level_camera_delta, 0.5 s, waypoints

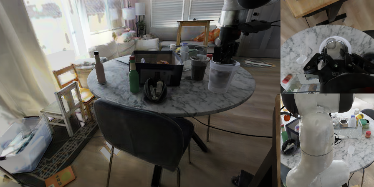R 364 212 606, 4 100 -1, -86 3 -51, 59. Camera 332, -2 49 87, 100 4 0

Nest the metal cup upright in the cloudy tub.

R499510498501502504486
